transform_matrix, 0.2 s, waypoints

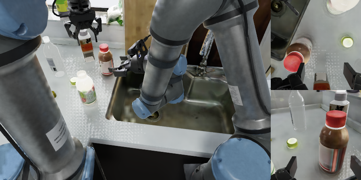R 489 54 307, 47 81 -36, 87 -50 0, 87. L 520 161 404, 0 -1 -100, -32 95 -1, 66. Camera -163 -34 840, 68 0 -74, -1 -100 -1
right matrix: 0.181 0.866 0.467 0.489 0.307 -0.500 0.809 0.054 0.934 -0.003 -0.356 0.307; gripper: 0.087
left matrix: -0.948 -0.319 -0.003 0.520 -0.319 0.948 -0.008 0.161 0.006 -0.007 -1.000 0.404; gripper: 0.066

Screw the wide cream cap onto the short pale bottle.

right matrix: 0.146 0.914 0.378 0.450 0.333 -0.405 0.852 0.062 0.932 0.002 -0.363 0.313; gripper: 0.088
left matrix: -0.783 -0.622 0.001 0.508 -0.622 0.783 -0.009 0.190 0.005 -0.008 -1.000 0.382
